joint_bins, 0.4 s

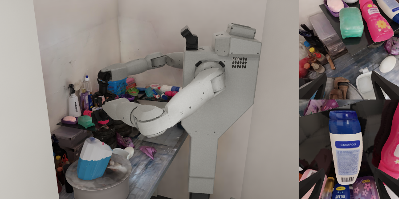R joints -81 -46 90 84 16 23 79, 681 -236 364, 10 -5 -99, 47 88 0, 79. L joints 74 57 -89 -110 82 32 -8, 617 89 392, 51 -55 -66, -73 -69 0, 71. Torso joints -63. Base. Camera 156 1581 1077, 10 -93 -34, -99 -11 0

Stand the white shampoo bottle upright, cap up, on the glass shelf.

129 128 128 127 130 129 126 227 128 128 128 128 128 128 128 204 128 128 128 128
